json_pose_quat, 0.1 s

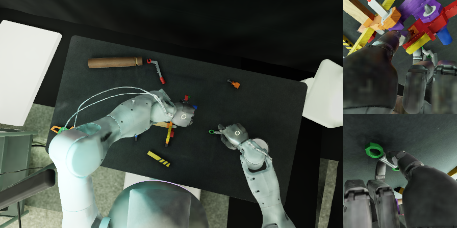R 382 -224 16, 0 25 -97, -95 -29 -7, 9, tips -44 -87 194, -42 -103 194, -27 -79 96, -7 -82 91, 12 -87 82. L 431 -26 159, 22 -4 -97, 2 -100 5, 12, tips -46 84 191, -48 107 193, -26 78 96, -7 82 92, 11 86 82. Camera 381 10 1287, 4 1 -100, 16 -99 0
{"right": {"position": [0.382, -0.224, 0.016], "rotation": [0.101, -0.800, 0.586, 0.075], "gripper": 0.009, "thumb": [-0.044, -0.087, 0.194], "index": [-0.042, -0.103, 0.194], "middle": [-0.027, -0.079, 0.096], "ring": [-0.007, -0.082, 0.091], "little": [0.012, -0.087, 0.082]}, "left": {"position": [0.431, -0.026, 0.159], "rotation": [0.024, 0.993, 0.014, 0.112], "gripper": 0.012, "thumb": [-0.046, 0.084, 0.191], "index": [-0.048, 0.107, 0.193], "middle": [-0.026, 0.078, 0.096], "ring": [-0.007, 0.082, 0.092], "little": [0.011, 0.086, 0.082]}}

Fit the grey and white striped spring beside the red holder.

{"right": {"position": [0.387, -0.224, 0.017], "rotation": [0.099, -0.817, 0.563, 0.078], "gripper": 0.000}, "left": {"gripper": 0.000, "index": [-0.048, 0.107, 0.192], "middle": [-0.026, 0.078, 0.097]}}
